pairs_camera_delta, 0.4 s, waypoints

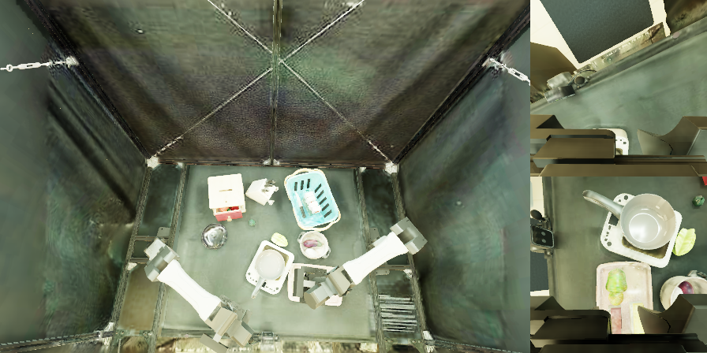R 191 428 1080, -38 33 86, 11 -91 40, 74. L -101 474 1026, 0 44 90, -89 -41 20, 74. Camera 1235, 0 -43 -90

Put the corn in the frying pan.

R: position x=-11 y=-4 z=-9 rotation rx=-1.2 ry=-1.1 rz=+1.8 | L: position x=-6 y=-7 z=-12 rotation rx=-0.7 ry=+1.3 rz=-0.2
